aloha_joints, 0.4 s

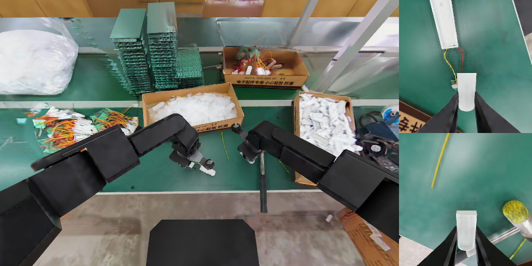R joints -26 26 56 -75 -39 -1 73, 485 -169 47, -1 1 -100, 62 -79 -1, 22. L joints 36 -13 -64 67 0 -72 -52, 465 70 52, 0 5 -100, -84 54 3, 20. Torso joints 0. Base. Camera 219 23 682, 50 -1 -87, 0 -100 1
[0.621, -0.231, -1.115, 1.163, 0.006, -1.249, -0.916, 0.20, -0.448, 0.458, 0.984, -1.303, -0.674, -0.014, 1.267, 0.22, 0.000, 0.000, 0.000, 0.000]

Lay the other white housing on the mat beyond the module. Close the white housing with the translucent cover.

[0.503, -0.108, -1.016, 1.184, 0.110, -1.141, -1.159, 0.15, -0.523, 0.496, 1.084, -1.297, -0.667, 0.269, 1.214, 0.16, 0.000, 0.000, 0.000, 0.000]
